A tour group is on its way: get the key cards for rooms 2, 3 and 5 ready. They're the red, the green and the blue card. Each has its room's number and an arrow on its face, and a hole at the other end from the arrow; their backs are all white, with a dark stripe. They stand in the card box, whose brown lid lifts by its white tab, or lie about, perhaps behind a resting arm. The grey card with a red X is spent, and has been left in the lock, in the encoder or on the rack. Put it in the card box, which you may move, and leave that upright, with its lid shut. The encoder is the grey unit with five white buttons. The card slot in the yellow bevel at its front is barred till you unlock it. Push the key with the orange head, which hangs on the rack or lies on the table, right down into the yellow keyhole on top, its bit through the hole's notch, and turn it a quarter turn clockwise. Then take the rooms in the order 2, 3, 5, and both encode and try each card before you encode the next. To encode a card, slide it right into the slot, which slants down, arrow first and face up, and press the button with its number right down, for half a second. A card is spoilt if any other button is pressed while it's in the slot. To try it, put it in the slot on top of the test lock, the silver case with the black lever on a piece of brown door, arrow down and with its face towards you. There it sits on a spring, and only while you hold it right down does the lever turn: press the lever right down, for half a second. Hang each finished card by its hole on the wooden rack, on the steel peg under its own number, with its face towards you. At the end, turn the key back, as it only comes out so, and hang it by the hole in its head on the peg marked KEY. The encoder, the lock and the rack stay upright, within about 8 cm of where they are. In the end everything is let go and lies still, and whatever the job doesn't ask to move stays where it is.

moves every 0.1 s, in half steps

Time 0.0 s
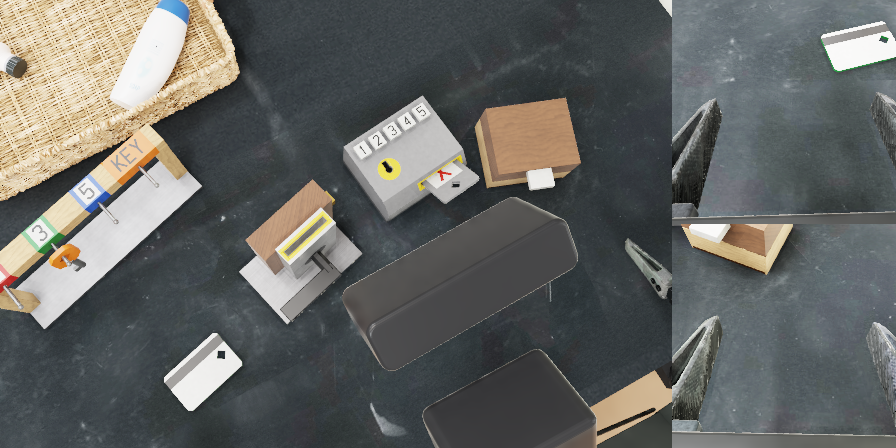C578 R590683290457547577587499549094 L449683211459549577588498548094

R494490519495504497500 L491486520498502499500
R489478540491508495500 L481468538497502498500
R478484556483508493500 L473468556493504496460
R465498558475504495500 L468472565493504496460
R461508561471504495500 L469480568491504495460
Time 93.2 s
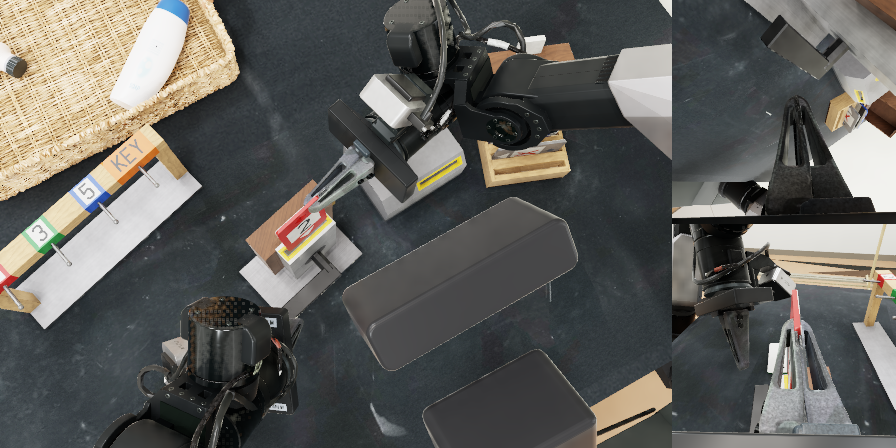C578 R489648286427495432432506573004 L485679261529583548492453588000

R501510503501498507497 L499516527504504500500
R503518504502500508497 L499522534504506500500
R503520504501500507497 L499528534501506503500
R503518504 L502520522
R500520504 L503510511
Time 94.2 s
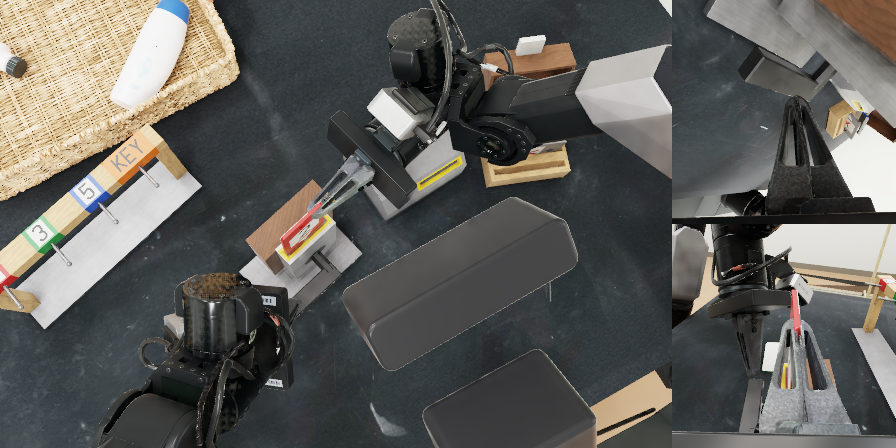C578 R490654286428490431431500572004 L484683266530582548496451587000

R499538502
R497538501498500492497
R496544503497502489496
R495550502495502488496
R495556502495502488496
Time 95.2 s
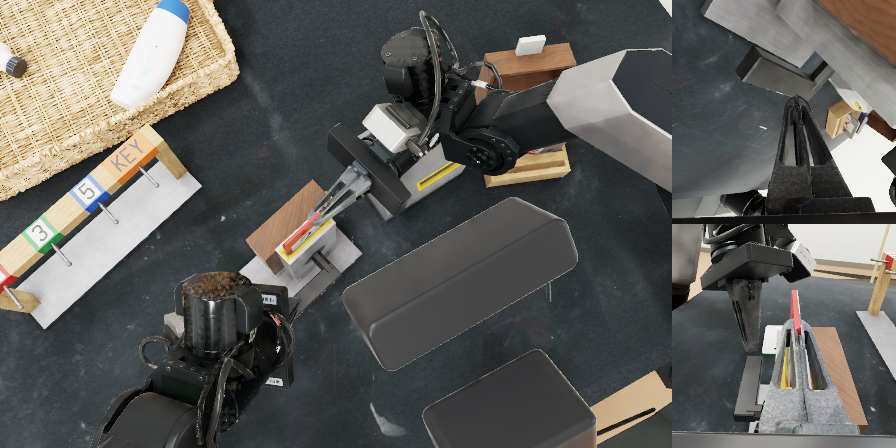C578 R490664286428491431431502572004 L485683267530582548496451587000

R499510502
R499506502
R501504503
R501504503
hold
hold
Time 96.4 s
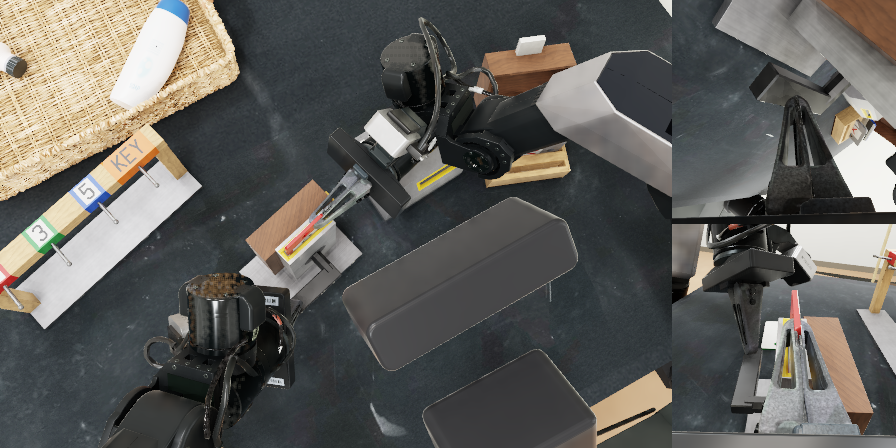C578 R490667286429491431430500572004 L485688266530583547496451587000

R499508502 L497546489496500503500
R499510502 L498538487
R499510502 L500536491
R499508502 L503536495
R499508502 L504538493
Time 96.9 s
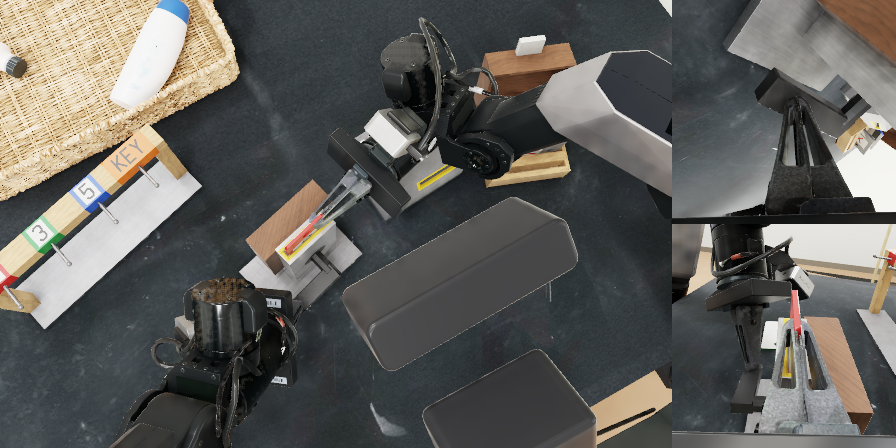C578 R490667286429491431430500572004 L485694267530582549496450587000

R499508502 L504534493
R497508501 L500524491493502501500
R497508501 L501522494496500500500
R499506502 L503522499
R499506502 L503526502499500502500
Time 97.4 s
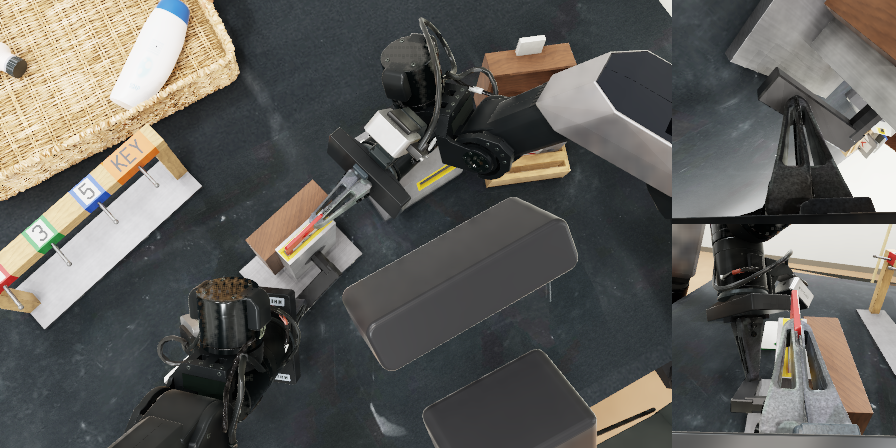C578 R490667286429491431430499572004 L486697268530582549495450587000

R497506501 L503524504500500500500
R499506502 L502520501
R499506502 L499516497
R499506502 L499512497
R497506501 L499514497
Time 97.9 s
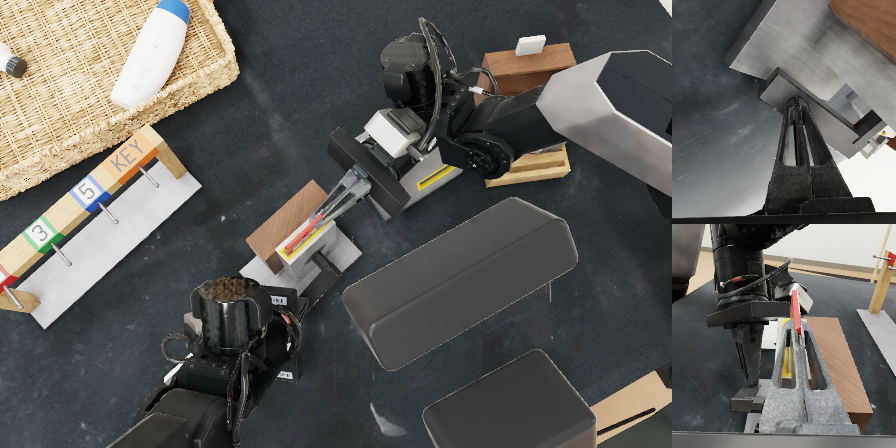C578 R490667286429491431430499572004 L486698268531581549495449586000

R499506502 L499514497
R500506500 L499514497
R498506499 L499514497
R500506500 L499514497
R499506502 L499514497
R499506502 L499514497
R500506500 L499514497
R500506500 L499514497
R499506502 L499514497
R500506500 L499514497
R500506500 L499514497
R499506502 L499514497
R500506500 L499514497
R500506500 L499514497
R500506500 L494494494
R500506500 L491476492
R500506500 L492450493
R500506500 L492432498
R498492499499500502497 L497428501
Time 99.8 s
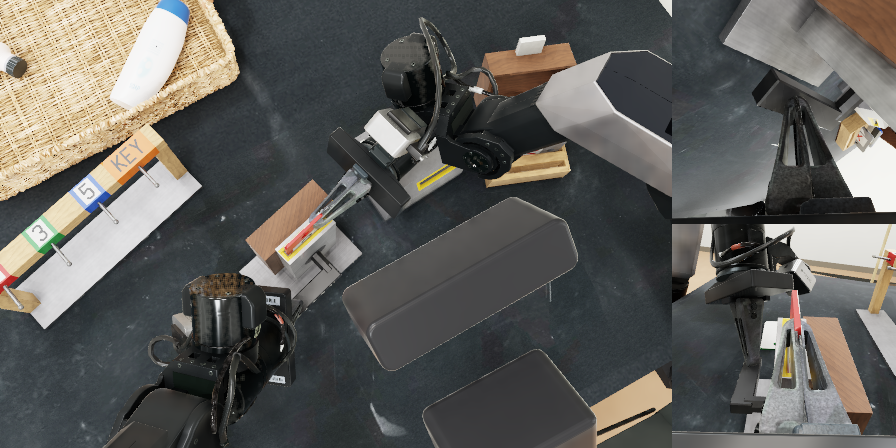C578 R490667286428491431430499572004 L485689267530583547496451587000

R497478496500500504497 L500432504
R497460496 L499460502
R497446496503498506497 L499482502
R501432498504498509497 L499494497
R501422498503498511497 L499498497
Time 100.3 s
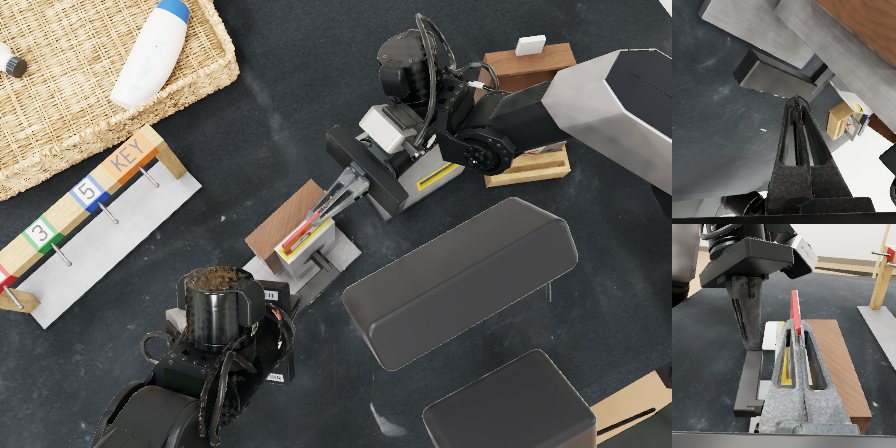C578 R489665286428492431431503572004 L485683268530583548496451587000

R502430497505498512496
R504434497505498512496
R505436496503498511496
R505436496505498512497
R506442497505498512497
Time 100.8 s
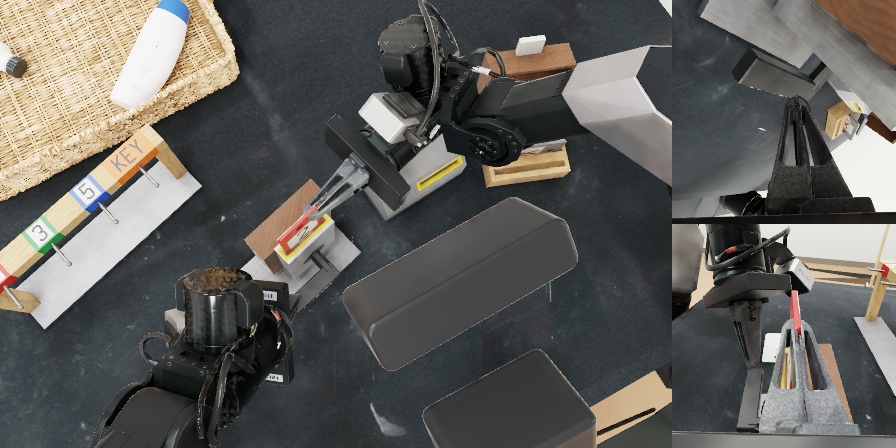C578 R489658286428492431431503572004 L485683268530582548496451587000

R506446497503498511497
R506448497502498508497
R505448496502498508497
R507446495502498508497
R508450493501496510497
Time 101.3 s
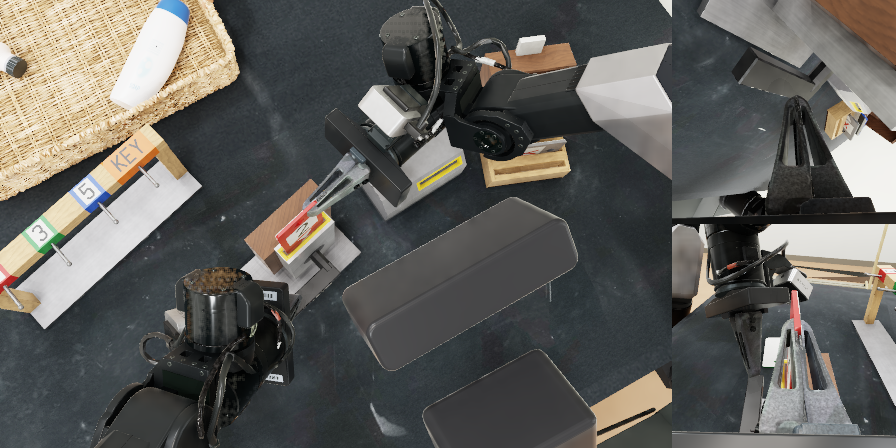C578 R489655287427493432432504573004 L485683268530582548496451587000

R508454493501496510497
R506462494501496510497
R507464492501496510497
R507466492502496508497
R507466492502496508497
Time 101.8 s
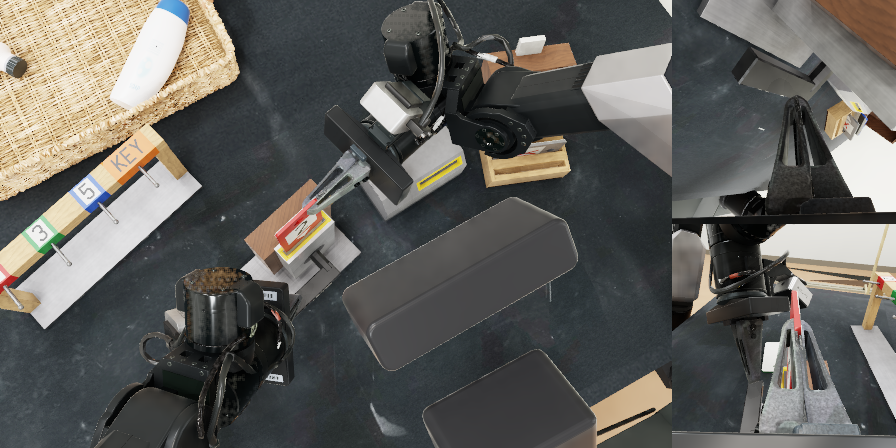C578 R489652286428492431431502572004 L485683268530582548496451587000

R506472497501498507497
R504484497
R502496497
hold
hold
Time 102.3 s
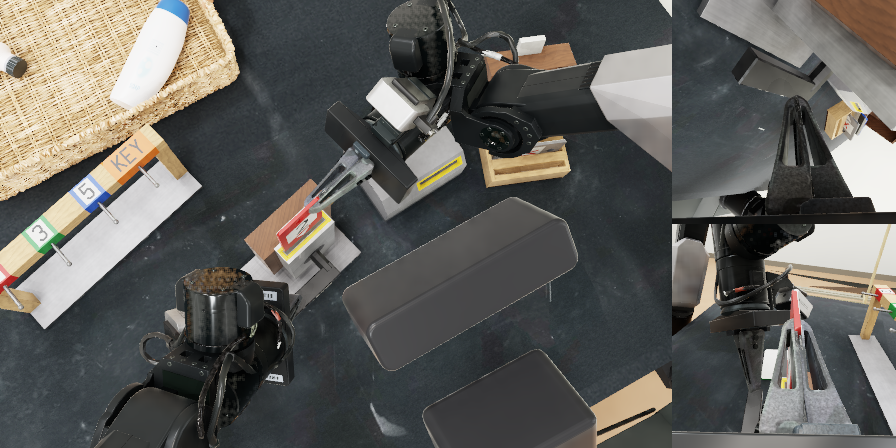C578 R489649286428490431431500572004 L485683268530582548496451587000

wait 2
L498494492502504508500
L495486484503508515500
L490478476505512524500
L485474473506516531500
L483470477507518532540
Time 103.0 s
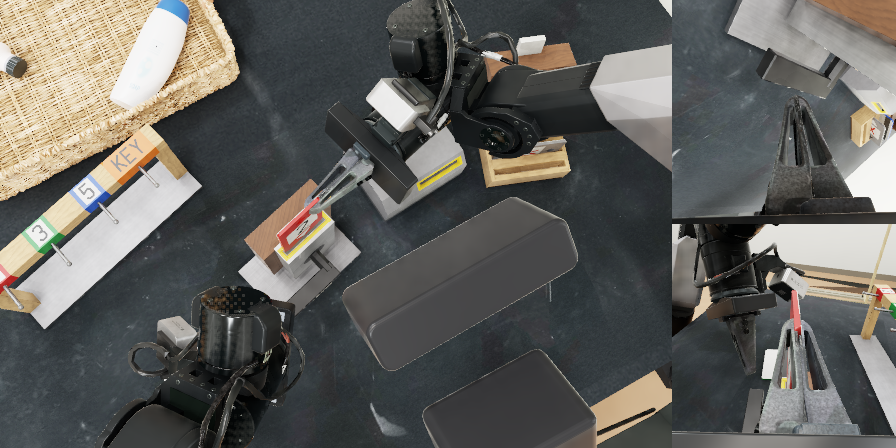C578 R489649286428490431431500572004 L482680262517586548514450585005

L482468483507518532540
R478500490501502494497 L480470491507518532540
R456500480501504489497 L481470496507518532540
R442498468502504488497 L484474500505514528531
R436506462504504481497 L487478499503512523516
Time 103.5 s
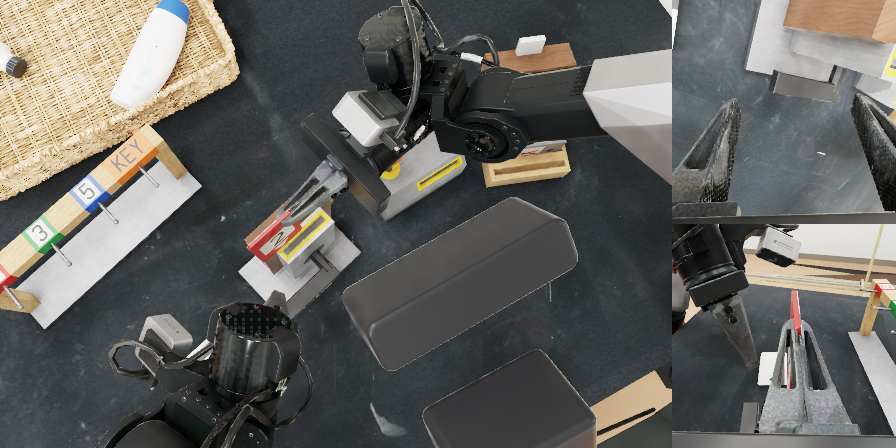C578 R481649282425497433433505574004 L477673260500586551540453579072

R435506457502502480497 L487480502504510521500
R437508453505504480497 L487482502503512523500
R438514451506506476497 L487480502503512523500
R444514453505504478497 L487482502504510521500
R466508470502502488497 L495490502502506513500
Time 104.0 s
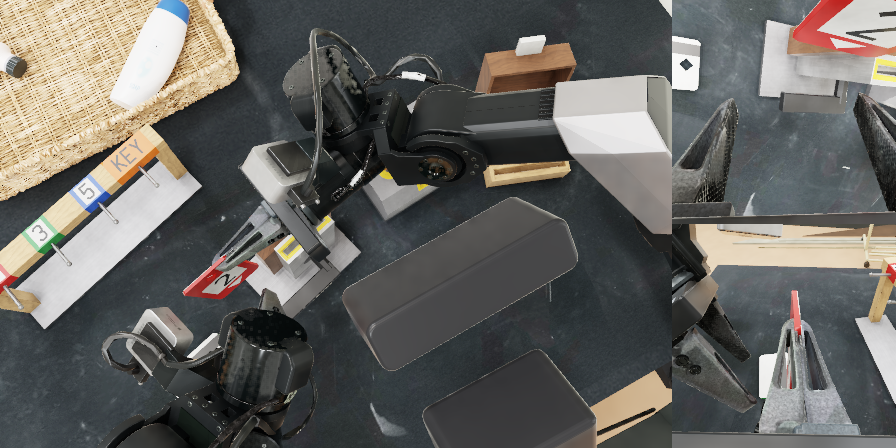C578 R468650271423513437438512578004 L473669260488583554555460573074

R477506471501502489497 L491488500502508513500
R479504468502502488497 L487486502504512518500
R480496466503500490496 L487484502504510518500
R484498475502500492496 L491488500502506513500
R491504488 L491488500501508514500
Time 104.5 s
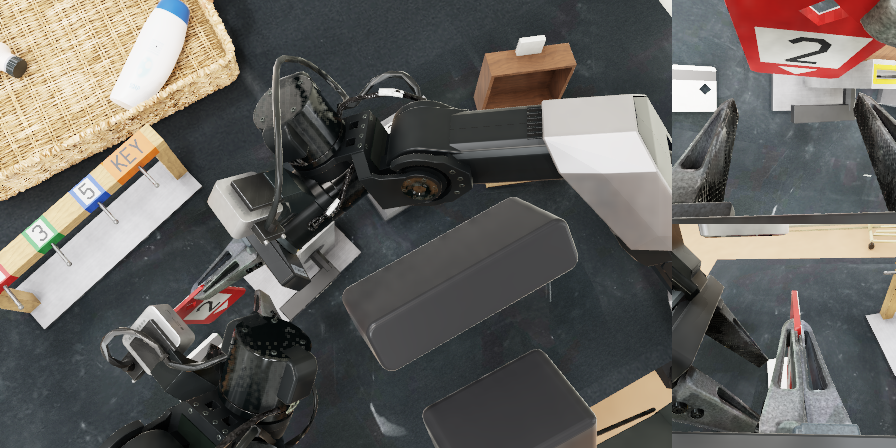C578 R464649265424520439441516579004 L471666260481580557565467568074

R496506495 L488486498502510517500
R497506501 L489486499503508515500
R499504502 L489488499504506514500
R499504502 L492488498501508514500
R499504502 L492488498501508514500
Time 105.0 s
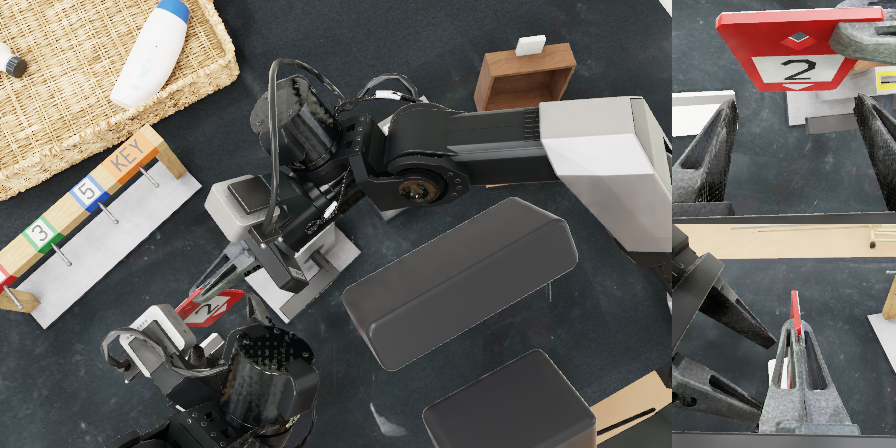C578 R464650265424521439441516579004 L468663260474576560574476563074

R499504502 L496488500502506513500
L497492501501502507500
hold
hold
hold
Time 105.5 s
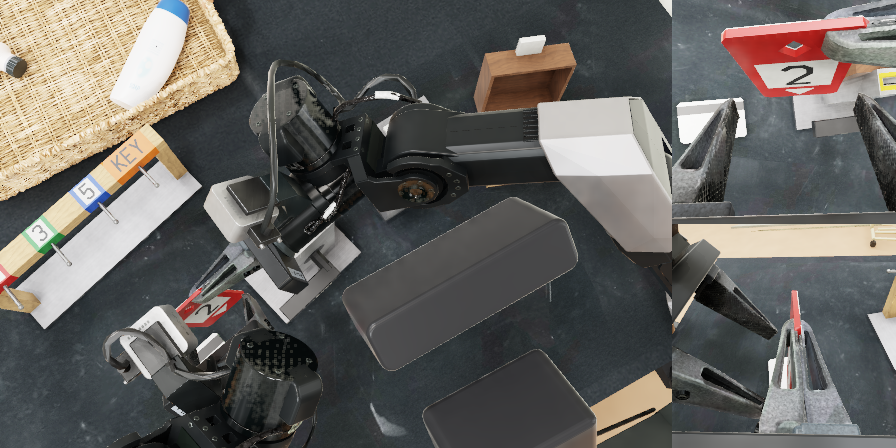C578 R463650265424521439441516579004 L467661259472574561576479561074

hold
L501504503505500496500
L501506503507498492500
L496512495506496494500
L493514492504496497500
L491520500
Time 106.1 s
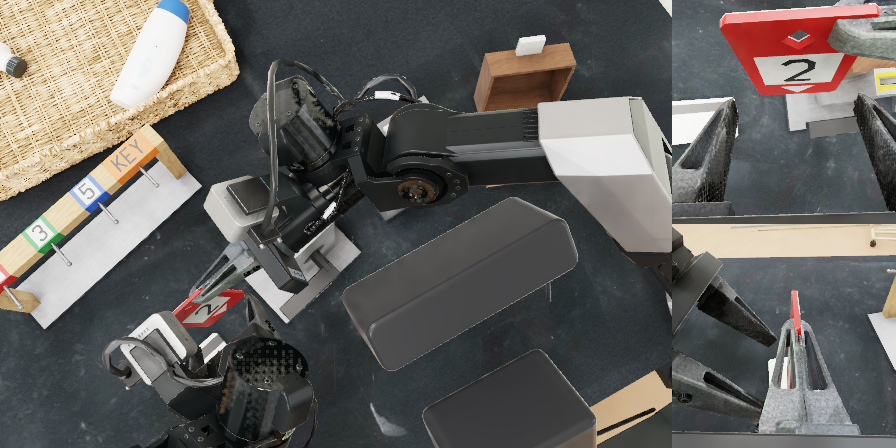C578 R463650265424521439441516579004 L468663260474573563575474561074

L489522508498496499500
L488520509
L494512503
L497510505
L500508512500500500500
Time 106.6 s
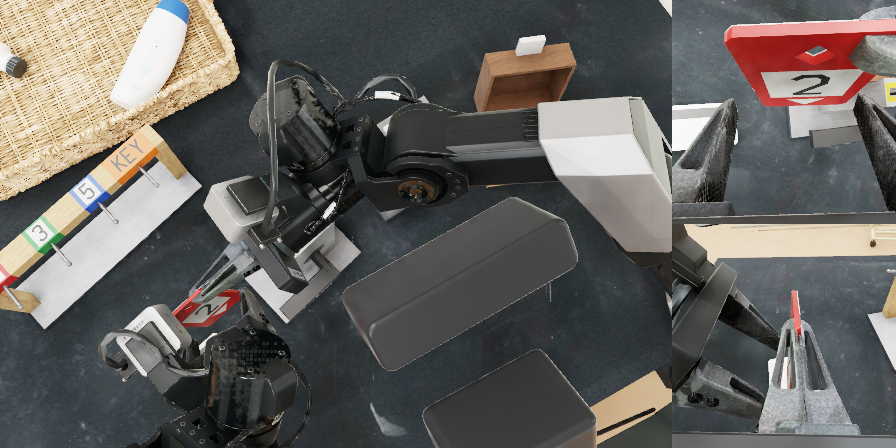C578 R463650265424521439441516579004 L466666262474573563573473562074

L499510513503502499500
L502512513
L500510509
L499508506
L500508504
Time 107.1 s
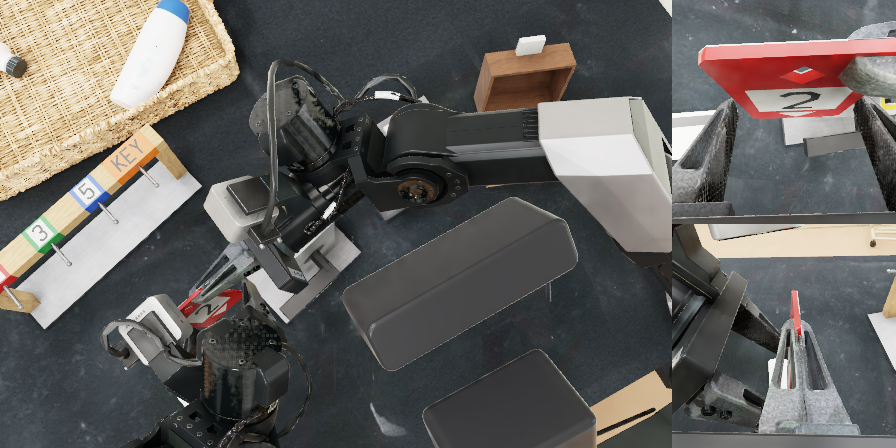C578 R463650265424521439441516579004 L466667264475572564574471561074

L499506502500500500460
L500506500498500499460
L498504499498500499460
L500502500500500500460
L500504500500500500460
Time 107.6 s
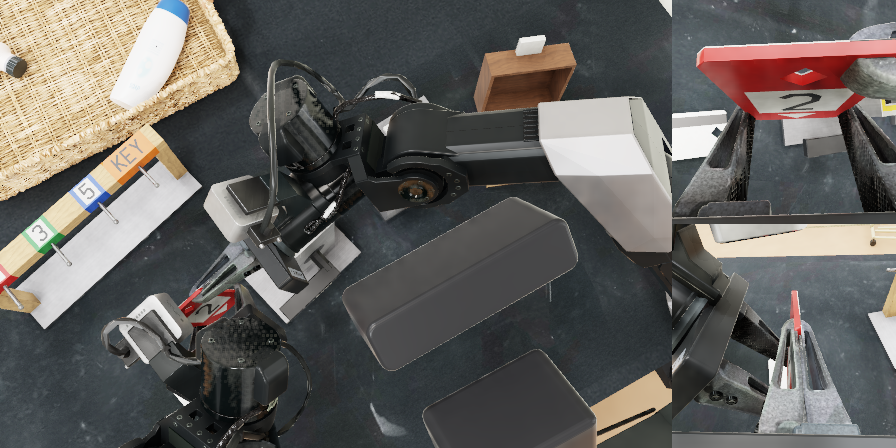C578 R463650265424521439441516579004 L466667264475572564574471561054

L500502500500500500460
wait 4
R500500500500500500514
R500500500500500500508
R500500500500500500505
hold
